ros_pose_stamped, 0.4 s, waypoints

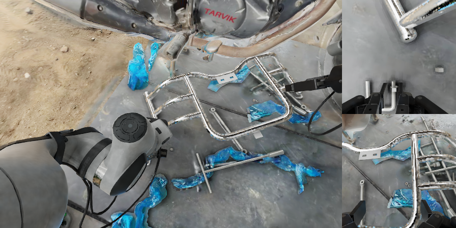R 484 -391 220, 39 38 -84, 45 -88 -18, 89. L 250 69 15, 11 0 -99, 0 -100 0, 22. Camera 76 -34 697, 47 6 -88, 13 -99 0
right_pose: {position: {x: 0.4839, y: -0.3912, z: 0.2200}, orientation: {x: -0.938, y: -0.200, z: -0.240, w: 0.149}}
right_gripper: {position: 0.0892}
left_pose: {position: {x: 0.2495, y: 0.0686, z: 0.0153}, orientation: {x: -0.998, y: 0.001, z: -0.056, w: 0.001}}
left_gripper: {position: 0.0220}

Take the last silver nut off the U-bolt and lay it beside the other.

right_pose: {position: {x: 0.4839, y: -0.3913, z: 0.2201}, orientation: {x: -0.938, y: -0.199, z: -0.240, w: 0.149}}
right_gripper: {position: 0.0893}
left_pose: {position: {x: 0.2510, y: 0.0660, z: 0.0125}, orientation: {x: -0.999, y: 0.004, z: -0.051, w: -0.001}}
